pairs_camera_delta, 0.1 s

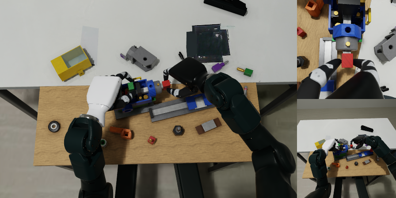R 55 -42 952, -50 32 80, -26 -94 21, 16, tips 7 77 187, 23 116 185, 7 87 132, -14 98 127, -34 112 121. L -43 -35 897, 74 -17 65, -25 -97 4, 22, tips 11 104 181, 1 135 195, 15 94 146, 37 102 140, 57 114 131. Camera 1017, 0 -29 -96

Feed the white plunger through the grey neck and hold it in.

R: position x=+0 y=+0 z=+0 rotation rx=+0.0 ry=+0.0 rz=+0.1 grip=-16 thumb thumb_x=+0 thumb_y=+0 thumb_z=+0 index index_x=+0 index_y=+0 index_z=+0 ring ring_x=+0 ring_y=+0 ring_z=+0 | L: position x=-1 y=+0 z=+0 rotation rx=-0.3 ry=-0.1 rz=+0.1 grip=-22 thumb thumb_x=+0 thumb_y=-1 thumb_z=+0 index index_x=+0 index_y=+0 index_z=+0
